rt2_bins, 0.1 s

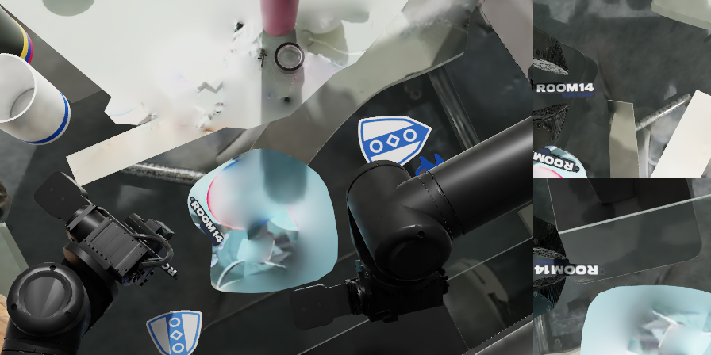R 118 -77 35, -1 0 -100, 98 -22 -1, 20. L 308 202 31, 0 1 -100, 41 -91 0, 35. Camera 201 54 981, 14 -7 -99, -44 -90 0

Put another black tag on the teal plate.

0 133 138 128 128 129 133 220 128 128 128 128 128 128 157
